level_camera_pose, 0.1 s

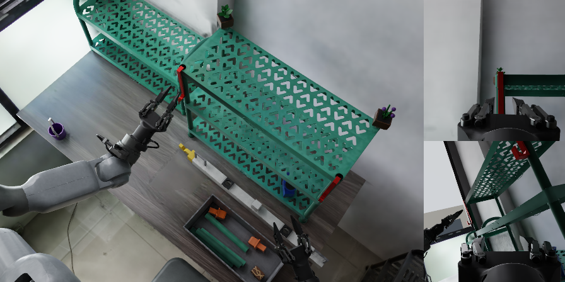R 210 1125 275, -34 -24 91, 85 32 41, 65. L -110 943 607, 59 -40 71, 78 2 -63, 33. Camera 1320, 0 90 43, 100 0 0
R553781319466476591585532541065 L472736402559460571578502437033

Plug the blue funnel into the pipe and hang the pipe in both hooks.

R553783320468480592587531537066 L473740397559464572578501437056
